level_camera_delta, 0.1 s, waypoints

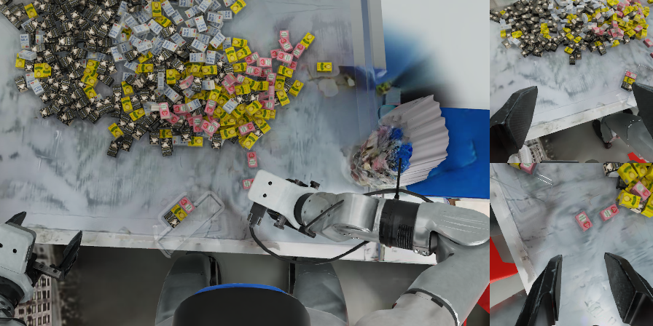R 50 989 123, -41 87 27, 41 -8 91, 37. L -281 879 66, 29 58 76, 94 -2 -34, 82. Camera 1076, 0 98 18, 100 0 0

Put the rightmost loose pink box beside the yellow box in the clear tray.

R499498500500499501501 L500500500500500500500
